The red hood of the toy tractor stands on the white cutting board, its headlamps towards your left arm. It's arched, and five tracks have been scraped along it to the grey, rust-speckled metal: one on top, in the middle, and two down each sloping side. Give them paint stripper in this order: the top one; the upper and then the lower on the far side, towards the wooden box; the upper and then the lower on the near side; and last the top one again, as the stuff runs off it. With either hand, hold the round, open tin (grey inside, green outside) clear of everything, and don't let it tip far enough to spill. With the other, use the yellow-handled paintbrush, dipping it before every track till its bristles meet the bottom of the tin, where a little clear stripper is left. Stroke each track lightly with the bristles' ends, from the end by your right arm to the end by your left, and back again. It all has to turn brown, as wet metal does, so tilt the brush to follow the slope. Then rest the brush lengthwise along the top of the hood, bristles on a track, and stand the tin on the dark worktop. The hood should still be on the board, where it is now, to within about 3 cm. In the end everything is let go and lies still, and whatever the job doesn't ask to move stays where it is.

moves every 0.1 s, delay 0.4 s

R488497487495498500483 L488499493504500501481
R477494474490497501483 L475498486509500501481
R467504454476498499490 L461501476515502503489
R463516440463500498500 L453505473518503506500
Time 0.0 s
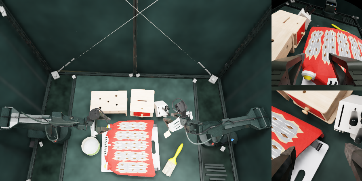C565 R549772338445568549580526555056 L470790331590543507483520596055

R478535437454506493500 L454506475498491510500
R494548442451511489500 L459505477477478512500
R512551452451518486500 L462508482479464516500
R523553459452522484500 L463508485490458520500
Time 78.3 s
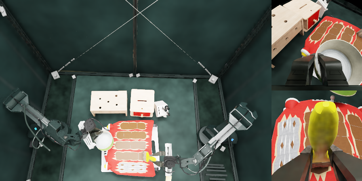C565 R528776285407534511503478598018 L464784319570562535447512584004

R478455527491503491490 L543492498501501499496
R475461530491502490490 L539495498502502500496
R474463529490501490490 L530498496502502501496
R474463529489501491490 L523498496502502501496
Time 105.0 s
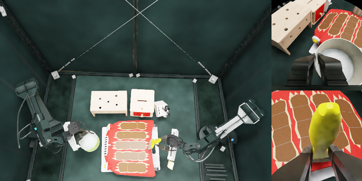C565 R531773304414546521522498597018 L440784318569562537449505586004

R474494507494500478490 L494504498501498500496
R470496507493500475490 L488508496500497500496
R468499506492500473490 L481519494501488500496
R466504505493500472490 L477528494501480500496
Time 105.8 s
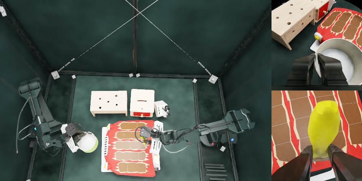C565 R512767308447584512518497598018 L435789316564562546438506578004

R480516500496498479490 L482533495500469501496
R483518498496498482490 L484532495500474501496
R487515496497498487490 L488526495499482501496
R490513496499499491490 L491522495499488501496
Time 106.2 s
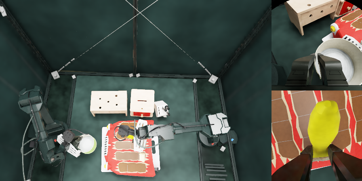C565 R501773308477597506515498599018 L427801315542561567413506549004

R496505498499499496490 L495512496498493500496
L498504498498496500496
R502494500 L499500499498497499496
R502494501 L499499499499497499496
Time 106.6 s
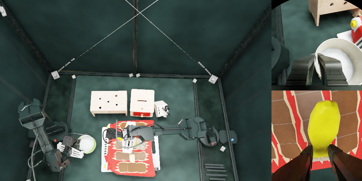C565 R495781306495600503513498599018 L423811314525560576404504528004

R502494501
R502494500 L500498499
R502494501
R501494501
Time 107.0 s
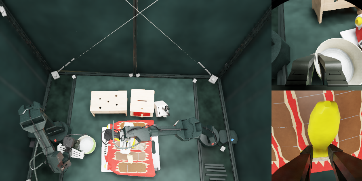C565 R494782306497600502512498599018 L422812314523560577404504526004

R501494502
R501495501
R500496501
R500499502
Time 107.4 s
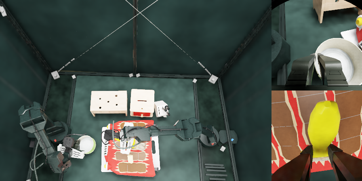C565 R495782306497600502512498599018 L422812313522560577403504524004

R499501501
hold
hold
hold
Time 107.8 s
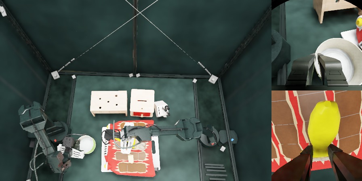C565 R495780306496600502512499599018 L422812313522560577403505524004

R501505497
R501508495500500501490
R493515496
R485520496
R483526499500500500490
R482531501
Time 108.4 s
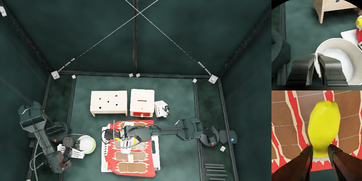C565 R495781306495600502512499599018 L422812313522561577403505524004

R485537500500500497490
R489542500501500495490
R492541501501500495490
R494540501501500496490
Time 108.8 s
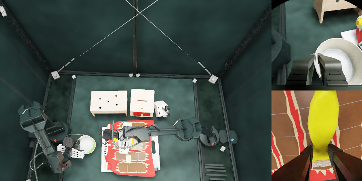C565 R491784306492600502512499599018 L422812313522561577403505524004

R497535501500500496490
R499532501501500496490
R500524501501500496490
R502519500501500495490
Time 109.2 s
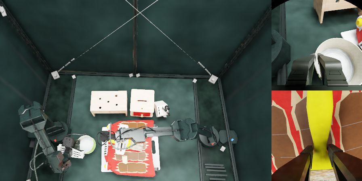C565 R486793306492600502512499599018 L422812313522561577403505524004

R502515500500500496490
R502512500500500497490
R501512500
R501511500
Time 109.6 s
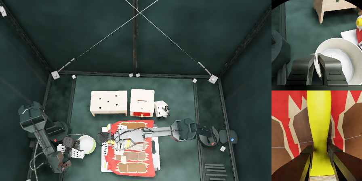C565 R485799306493600502512499599018 L422812313522561577403505524004

R502511500
R502508500
R501504499
hold
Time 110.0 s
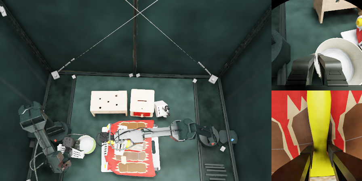C565 R485800306494600502512499599018 L422812313522561577403505524004

R500503500
R500503500
R500502500
R500503500
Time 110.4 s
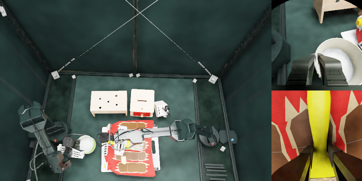C565 R485801307495600502512499599018 L422812313522561577403505524004

R501502500
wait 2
R500503500
R500503500500500499521 L500503500
R500503500500500499521 L499506500
R500501500500500500517 L499506500
R500497499 L499506501
R500497499 L499508501
R500497499 L499509502
R500496499 L499510503
R500495500 L498507504
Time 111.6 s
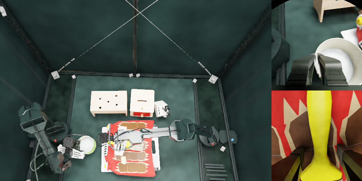C565 R485803307497600502512498599038 L422813313522561576403505524004

R500496500 L498507504
R500495499 L498507504
R500496500 L498509504
R500497500 L499509503
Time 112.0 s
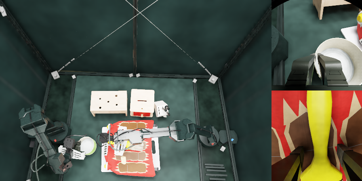C565 R485803307497600502512498599038 L423816312522561576403506524004

R500500500 L500500500500500500496
R500500500 L500500500
hold
hold
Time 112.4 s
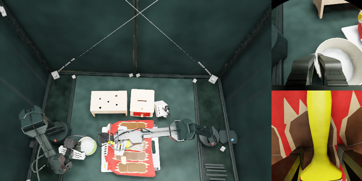C565 R485802307496600502512499599038 L423817312522561576403506523004

L500501500500500500523
L499501500500500500523
L500501500500500500516
hold
hold
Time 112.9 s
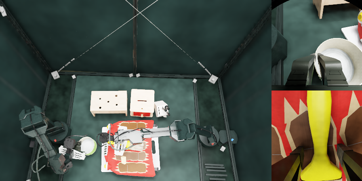C565 R485802307496600502512499599038 L423817312522561576403506524009

hold
hold
hold
hold
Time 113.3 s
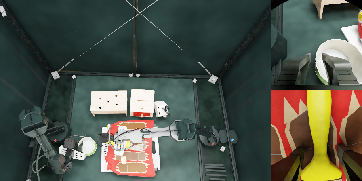C565 R485802307496600502512499599038 L423817312522561576403506524025

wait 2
R498487500500500501500 L501487497498500499500
R497475500500500502500 L502475493496500499500
R505461499 L502455494497500499500
R515455499500500502500 L501443497
R533468496500499501500 L492443500
R547483492500498500500 L484450501500501500500
R554495493 L479465502501501501500
R555501494 L478477502502501501500
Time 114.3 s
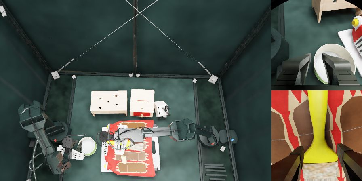C565 R488792307495600502512499599038 L423805311523562575403507523025

R551501497 L486488501
R547501501500501498500 L493495499
R536503502 L498498497
R527504503 L499498497
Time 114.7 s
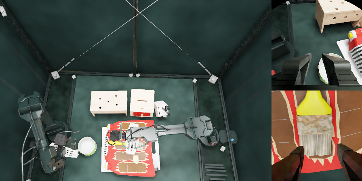C565 R505785305494600502510499599038 L417791312522561576403506523025

R515507501 L500498497
R506507500 L500498497
R501508499 L500499498
R500508498
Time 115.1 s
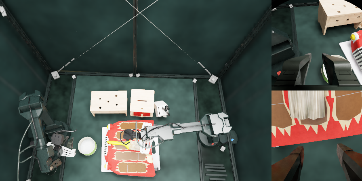C565 R519783307494600502511499599038 L415790313521560577403505523025

R499508498
R499508498
R499508499
R499508498
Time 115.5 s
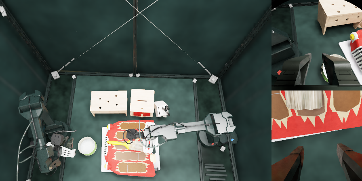C565 R521783307494600502511499599038 L415790312522561577403506523025

R500505499
R500503499
hold
hold
hold
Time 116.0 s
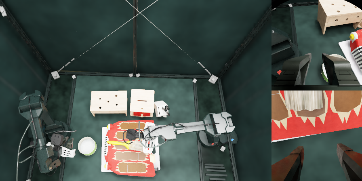C565 R521784307495600502511499599038 L415790312522561576403506523025

hold
hold
hold
hold
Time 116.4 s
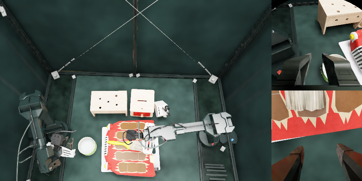C565 R521785306496600502511499599038 L415790312522561576403506523025

hold
hold
hold
hold
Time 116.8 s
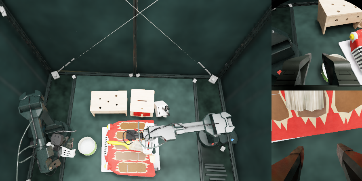C565 R521785306496600502511499599038 L415790312522561576403506523025

hold
hold
hold
hold
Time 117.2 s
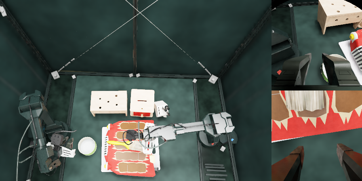C565 R521785306496600502511499599038 L415790312522561576403506523025

done
